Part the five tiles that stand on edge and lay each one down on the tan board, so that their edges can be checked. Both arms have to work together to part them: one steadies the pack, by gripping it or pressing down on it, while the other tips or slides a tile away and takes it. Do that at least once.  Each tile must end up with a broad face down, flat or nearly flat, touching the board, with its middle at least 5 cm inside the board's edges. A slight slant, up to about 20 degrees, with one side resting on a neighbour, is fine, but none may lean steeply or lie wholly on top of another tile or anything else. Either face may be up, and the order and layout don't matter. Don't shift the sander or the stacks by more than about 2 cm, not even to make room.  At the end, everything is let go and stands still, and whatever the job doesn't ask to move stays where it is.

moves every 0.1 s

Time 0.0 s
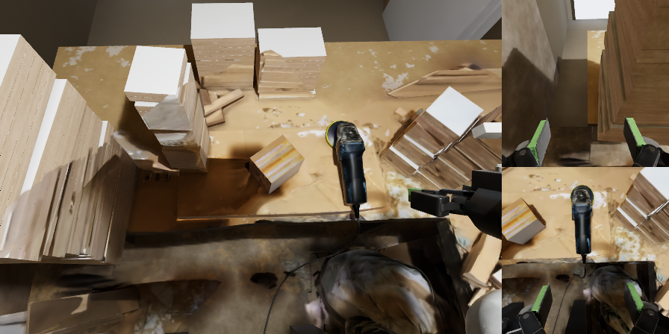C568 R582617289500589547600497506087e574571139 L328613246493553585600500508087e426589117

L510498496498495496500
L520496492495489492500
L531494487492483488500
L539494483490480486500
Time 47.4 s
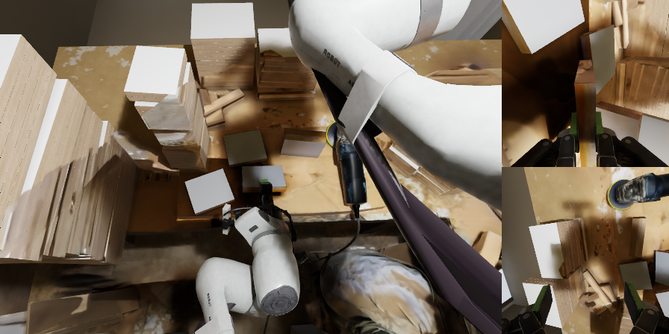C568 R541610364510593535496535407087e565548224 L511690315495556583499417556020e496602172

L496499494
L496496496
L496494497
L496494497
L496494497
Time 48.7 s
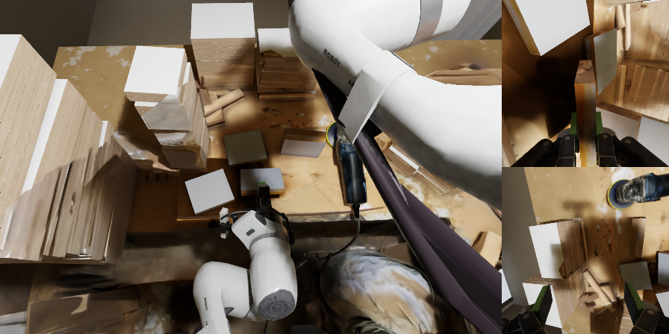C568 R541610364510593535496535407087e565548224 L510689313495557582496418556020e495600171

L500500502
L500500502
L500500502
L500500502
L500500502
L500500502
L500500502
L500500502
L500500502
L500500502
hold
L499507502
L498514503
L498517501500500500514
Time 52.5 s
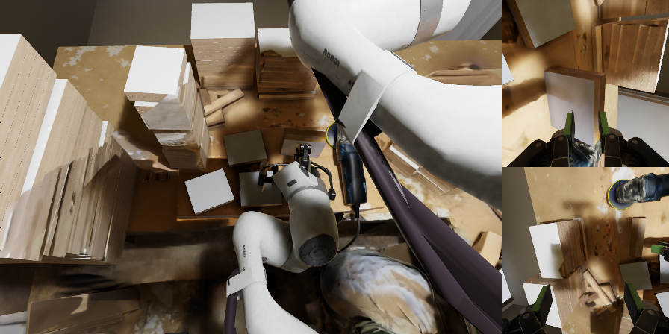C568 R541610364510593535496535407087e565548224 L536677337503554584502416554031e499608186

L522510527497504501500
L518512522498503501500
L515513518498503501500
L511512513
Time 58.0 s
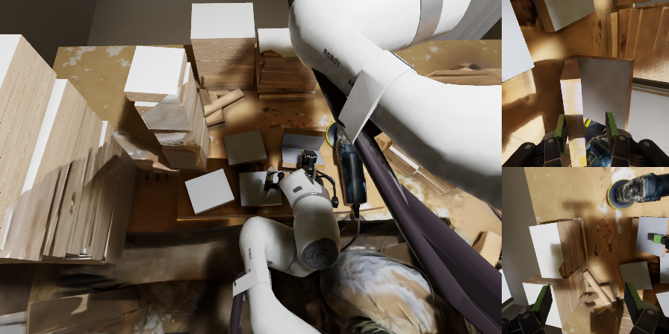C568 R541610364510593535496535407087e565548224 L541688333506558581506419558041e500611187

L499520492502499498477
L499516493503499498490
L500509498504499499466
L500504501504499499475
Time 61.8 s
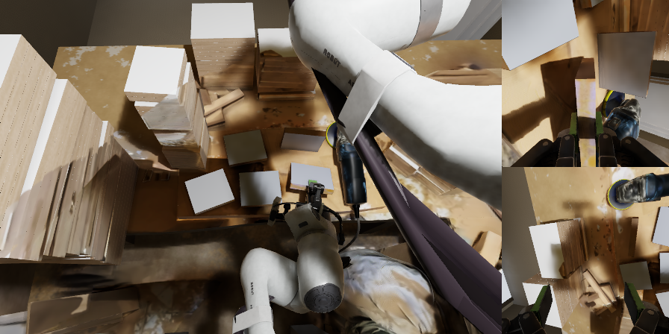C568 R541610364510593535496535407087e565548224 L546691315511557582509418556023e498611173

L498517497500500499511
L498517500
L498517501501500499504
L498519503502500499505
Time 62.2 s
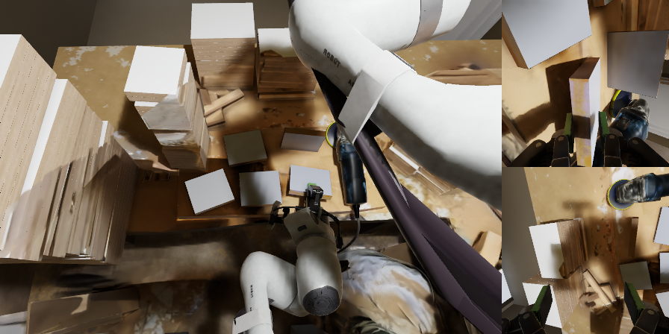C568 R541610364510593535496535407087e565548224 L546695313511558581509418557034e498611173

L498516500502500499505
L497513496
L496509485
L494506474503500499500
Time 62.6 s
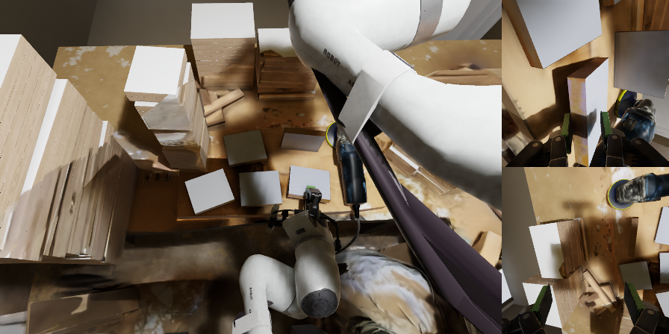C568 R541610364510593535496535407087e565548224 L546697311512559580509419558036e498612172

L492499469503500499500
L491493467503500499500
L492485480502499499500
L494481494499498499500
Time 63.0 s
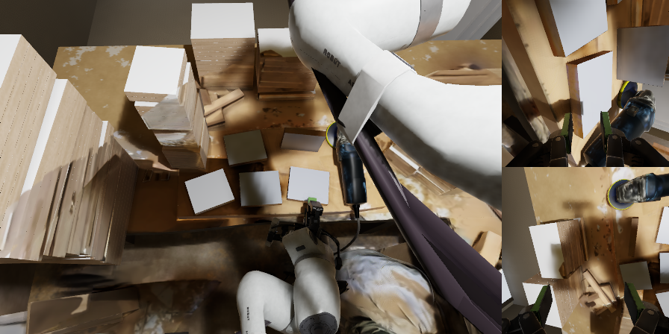C568 R541610364510593535496535407087e565548224 L545695302513557581511418556036e496611165

L495476517492497500509
L497472536485496501509
L499469556479496502512
L502466571475497502500
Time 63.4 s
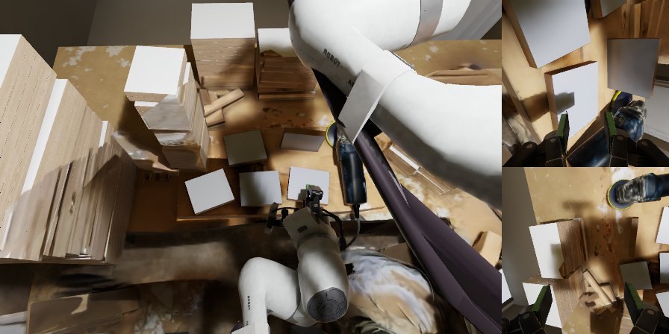C568 R541610364510593535496535407087e565548224 L542687311508566574509425566047e495603171

L505468580474498502507
L507470584475499501500e500475592
L508477577478500501507e499492585
L509484569482500502500
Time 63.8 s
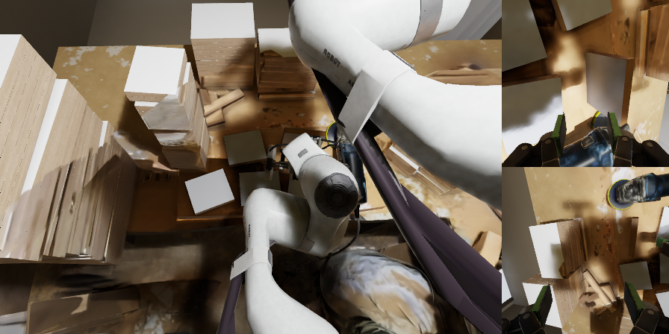C568 R541610364510593535496535407087e565548224 L540676333506584554507446584054e494592194

L510494556487500503500
L510501548489500503500
L510508540493500503500
L508513536496500504500
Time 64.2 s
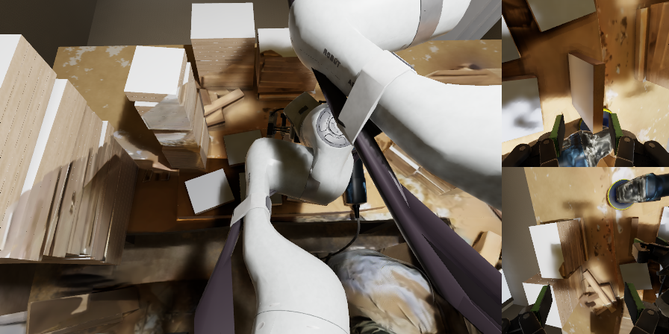C568 R541610364510593535496535407087e565548224 L541672344506590543506457590055e492592208

L506518531499500504500
L505520527500499504500
L505518520501499503500
L504515515501499503500
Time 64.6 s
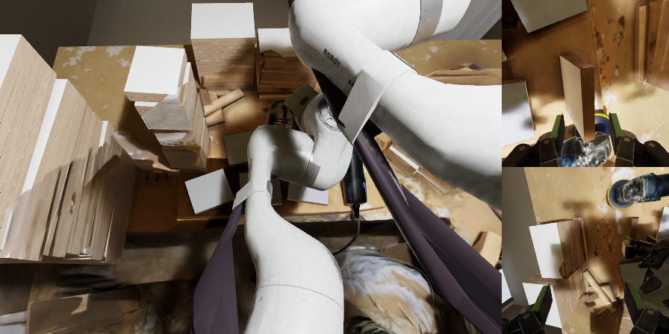C568 R541610364510593535496535407087e565548224 L542675349506591541508459591055e491596215

L503511512502498502500
L502509510501498502500
L501508510501498502500
L501508510501498502500
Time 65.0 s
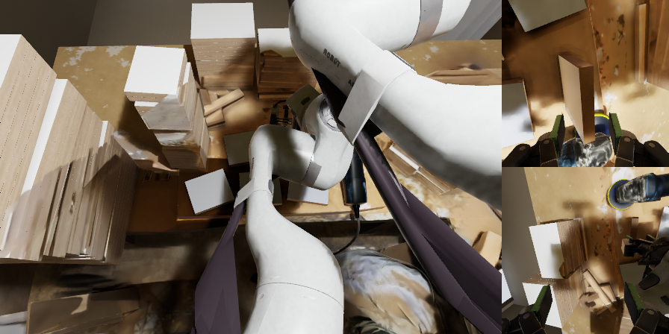C568 R541610364510593535496535407087e565548224 L542676350505591541509459591055e491597216

L500507510501497501500
L500506508
L500503505
L501500502
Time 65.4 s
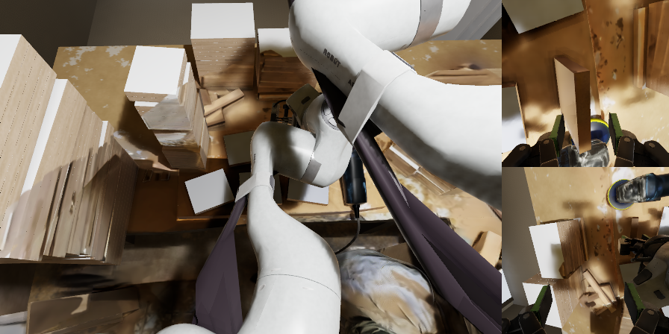C568 R541610364510593535496535407087e565548224 L542678353503591542507458591055e491600218

L501498499
L501497498
L500498498
L499498498
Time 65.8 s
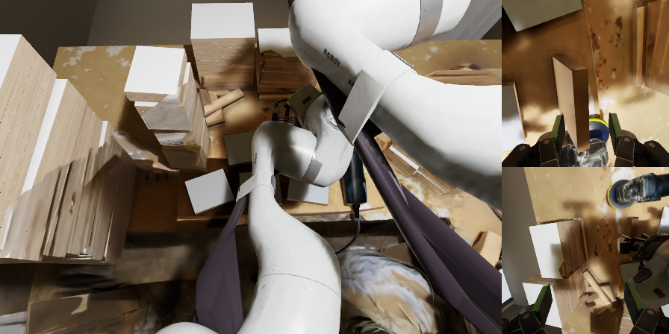C568 R541610364510593535496535407087e565548224 L543678353503591542507458590055e491601219

L499499498
L499499498
L499499498
L499499498
L499499498
L499499498
L499499498
L499499498
L499499498
L498499498
L498500498
L498500498
L499500498
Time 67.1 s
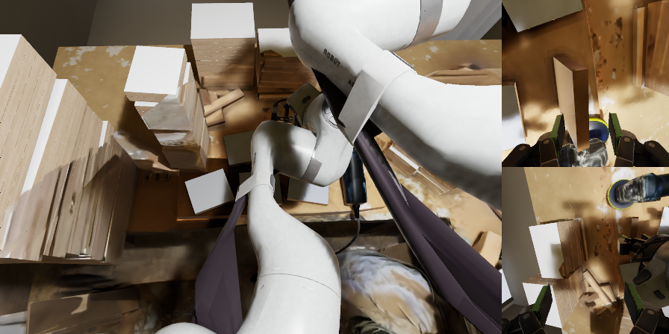C568 R541610364510593535496535407087e565548224 L542678353503591542507458591055e491600219

hold
hold
hold
hold
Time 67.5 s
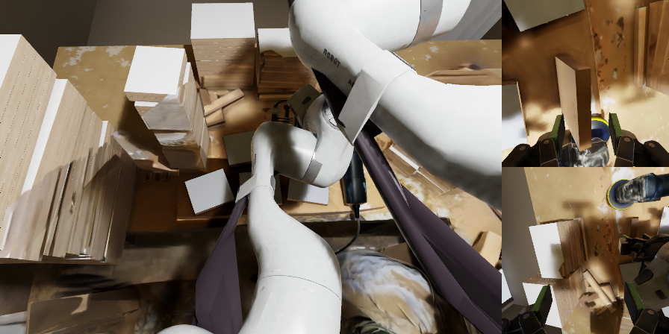C568 R541610364510593535496535407087e565548224 L542678352503591541507459591055e491600218

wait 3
L500500504501501501500
L501500506501502501500
L501507505
L501514505
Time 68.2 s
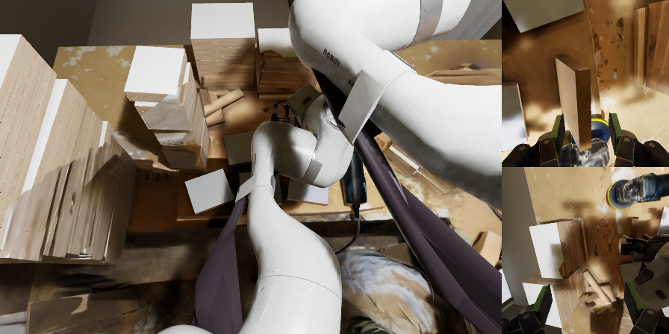C568 R541610364510593535496535407087e565548224 L542678352503591541507459591055e491600218

L501520504
L501524503
L501522500502502500495
L501519497502502500495
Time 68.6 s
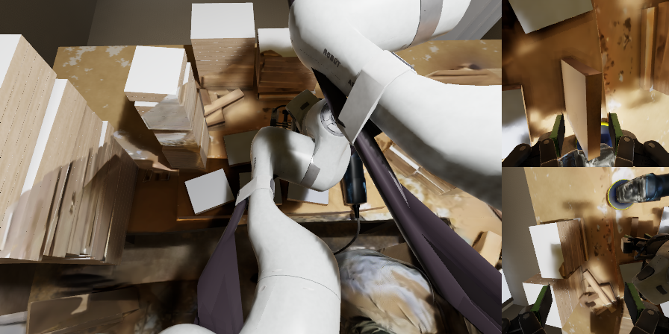C568 R541610364510593535496535407087e565548224 L542682351502591540507459591053e492600218

L501514490502502499481
L501510484502502499485
L501507481501502499472
L500505479501502499486
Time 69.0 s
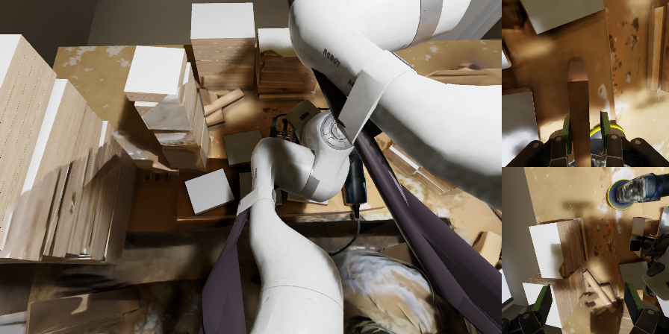C568 R541610364510593535496535407087e565548224 L541686346501591541508459591029e493600214

L500501486500501498465
L500498493501501498478
L500497499501501497479
L501497503501501497480
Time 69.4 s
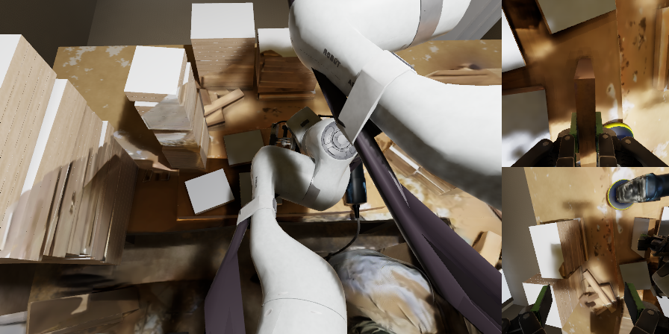C568 R541610364510593535496535407087e565548224 L541686343501591541508459591020e493599211

L502497504501501497481
L503497503501502497481
L503497503
L502498502
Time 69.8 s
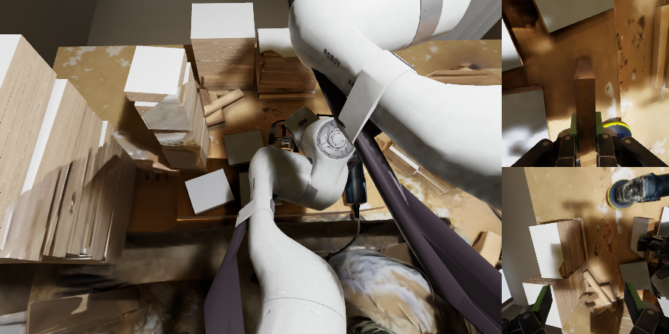C568 R541610364510593535496535407087e565548224 L541686343503591542508458590020e493599211

L502499501
L501499501
L497496499504500500490
L492494498508500499490
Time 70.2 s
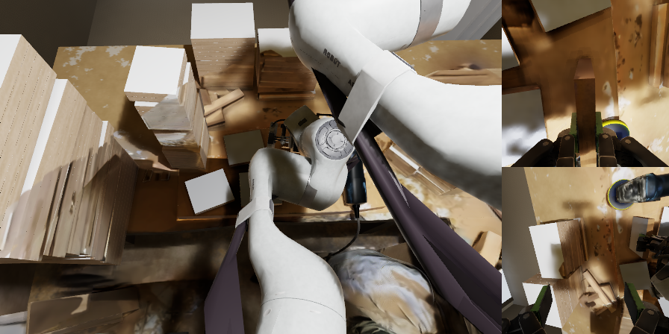C568 R541610364510593535496535407087e565548224 L541685344504590544508456589020e494599210

L490497500516500499490
L489501500522500498490e512515466
L493505503527499498490e514528468
L495509508530499499490
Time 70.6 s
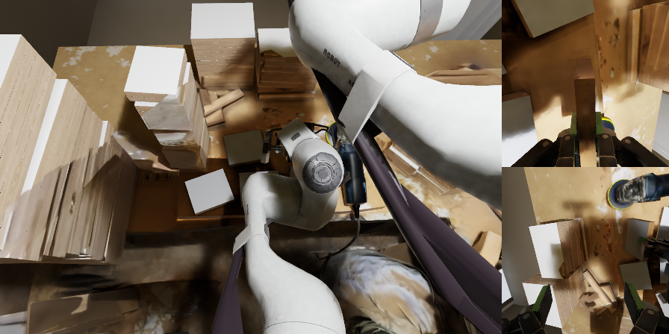C568 R541610364510593535496535407087e565548224 L539683345508578562506438578020e496601203

L498513514531499499490
L500517519530499499490
L500521518521500500490
L501523515513500501490
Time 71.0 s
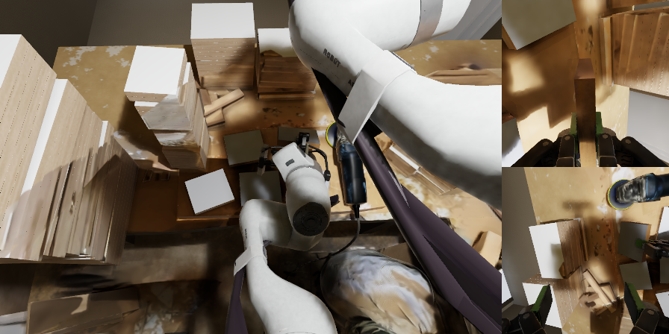C568 R541610364510593535496535407087e565548224 L537686347507559580506419559020e499611199

L505518511506500500490e504531507
L509512510
L510508509
L509506509
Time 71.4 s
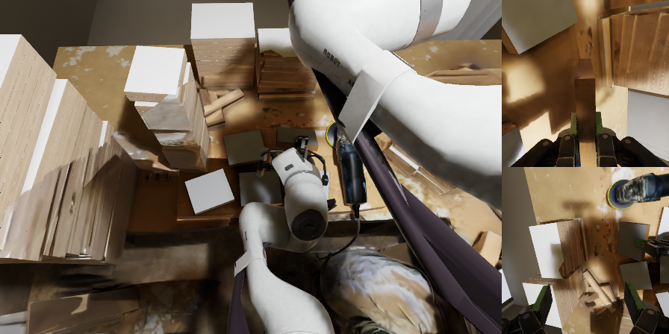C568 R541610364510593535496535407087e565548224 L537688348507557582507418556020e500615199

L507506509
L506507509
L505508508
L504508506
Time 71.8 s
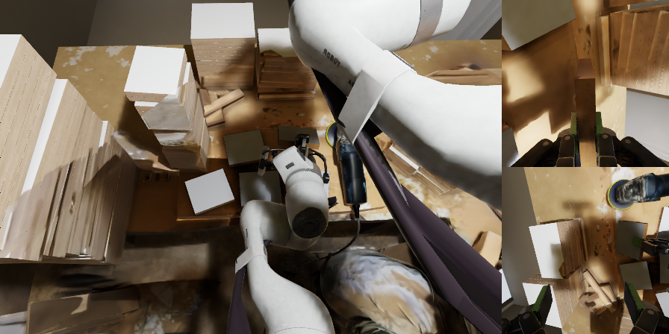C568 R541610364510593535496535407087e565548224 L538688350507556582506417556020e500617200

L502506503
L501503501
hold
L500497499
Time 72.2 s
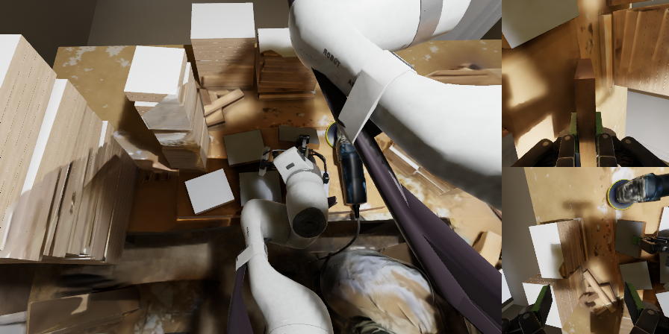C568 R541610364510593535496535407087e565548224 L539690350507556583506417555020e500619201

L499496499
L499496499
L499498498
L499499497
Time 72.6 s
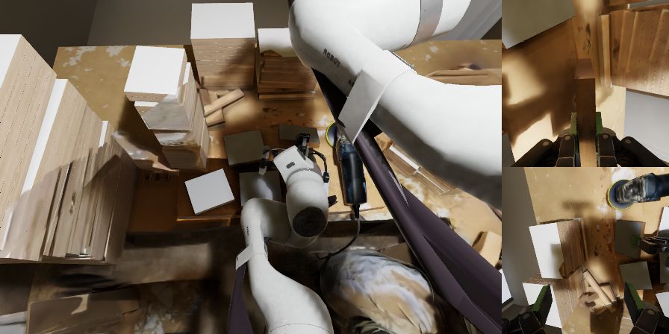C568 R541610364510593535496535407087e565548224 L539690351507555583505417555020e500619201

L499500497
L499500497
L499500497
L499500497
L499500497
L499500497
L499501497
L498501497
L498501498
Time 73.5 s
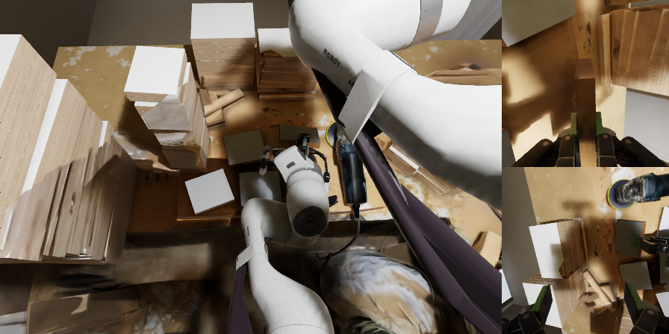C568 R541610364510593535496535407087e565548224 L539689351508556583505417556020e500619201

L498501498
hold
hold
hold
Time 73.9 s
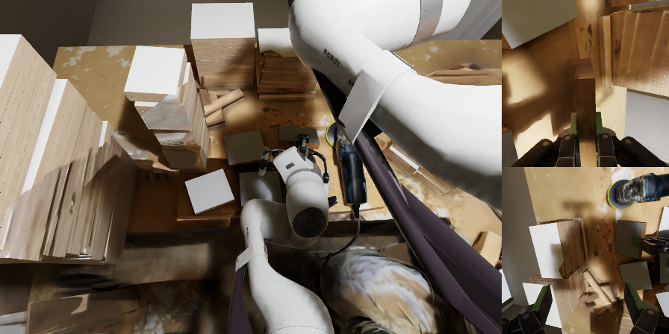C568 R541610364510593535496535407087e565548224 L539690350507556582505417556020e500618201

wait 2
L500505500
L500511500
L499514498500501500514
L499514498
L499511501501500500512
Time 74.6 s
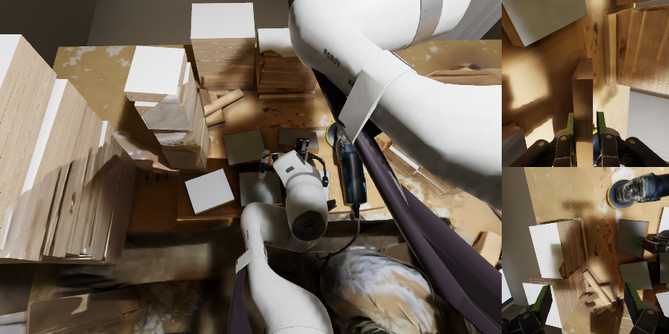C568 R541610364510593535496535407087e565548224 L539693348508557582505418557030e500619201

L499512502501500500505
L499507505501500500504
L498506505
L498505501
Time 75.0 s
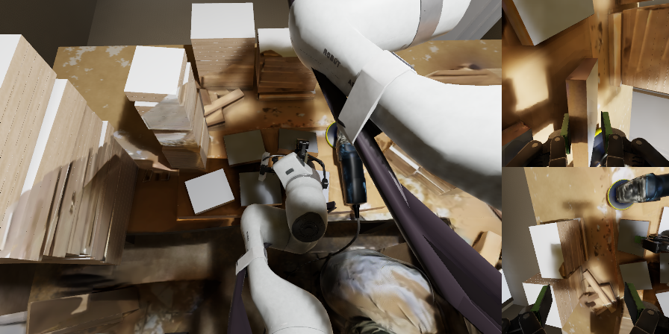C568 R541610364510593535496535407087e565548224 L539694347508557581505418557037e500619200

L497505496
L496504484
L494502472
L494495466
